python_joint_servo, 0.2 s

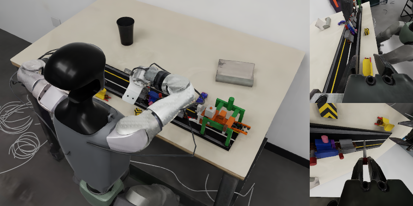R joints -97 -33 92 -2 -27 -8 30, 312 88 115, 36 57 -74, -36 81 45, 10. L joints -33 82 -55 26 -54 -37 -72, 255 206 79, 19 -80 -57, -97 -6 -23, 37. Camera -354 -464 923, 56 39 -73, 57 -82 0
right.servo_j([-1.688, -0.574, 1.612, -0.035, -0.477, -0.146, 0.518])
right.gripper.move(0.010)
left.servo_j([-0.573, 1.434, -0.965, 0.448, -0.936, -0.646, -1.263])
left.gripper.move(0.037)

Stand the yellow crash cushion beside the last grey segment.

right.servo_j([-1.738, -0.543, 1.663, -0.005, -0.615, -0.204, 0.479])
right.gripper.move(0.000)
left.servo_j([-0.720, 1.412, -1.000, 0.518, -0.856, -0.443, -1.401])
